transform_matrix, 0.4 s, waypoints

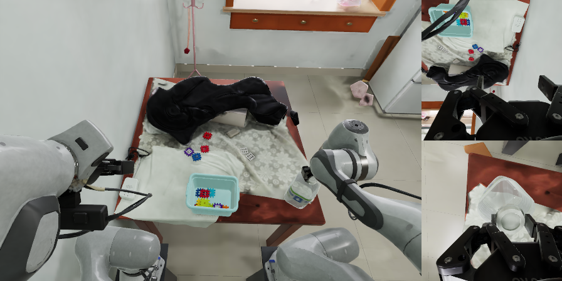R 298 -389 245, 0 1 -100, -19 98 1, 49. L 124 269 624, 50 0 -87, 0 100 0, 87. Camera -138 31 1118, 57 0 -82, 2 -100 2
right matrix: -0.982 -0.188 -0.005 0.298 -0.188 0.982 0.009 -0.389 0.003 0.010 -1.000 0.245; gripper: 0.049
left matrix: -0.867 0.000 0.498 0.124 0.000 1.000 0.000 0.269 -0.498 0.000 -0.867 0.624; gripper: 0.087

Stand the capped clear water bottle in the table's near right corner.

right matrix: -0.982 -0.189 0.000 0.300 -0.189 0.982 0.003 -0.396 -0.001 0.003 -1.000 0.227; gripper: 0.009
left matrix: -0.866 0.000 0.499 0.124 0.000 1.000 0.000 0.269 -0.499 0.000 -0.866 0.624
